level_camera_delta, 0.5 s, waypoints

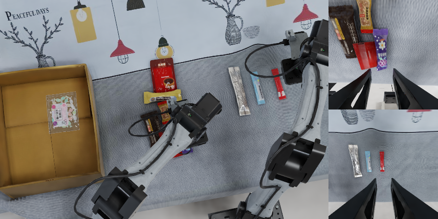R 355 1271 407, -3 99 16, 98 0 19, 32. L 59 1351 235, 0 100 1, 96 -1 27, 47. Camera 1419, 0 97 23, 100 0 0

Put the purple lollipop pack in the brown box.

R500500500500500500500 L501554496499498500499
